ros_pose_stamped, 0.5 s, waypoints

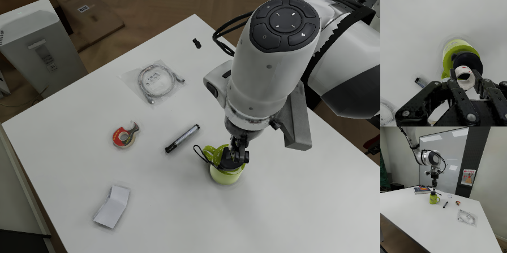R 589 -23 167, -3 0 -100, 73 68 -2, 30. Camera 811 75 691, -30 -34 -89, -75 66 0
pose: {position: {x: 0.5895, y: -0.0230, z: 0.1674}, orientation: {x: -0.397, y: -0.918, z: 0.007, w: 0.011}}
gripper: {position: 0.0298}

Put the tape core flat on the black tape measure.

pose: {position: {x: 0.5948, y: -0.0184, z: 0.1622}, orientation: {x: -0.397, y: -0.918, z: -0.001, w: 0.005}}
gripper: {position: 0.0001}
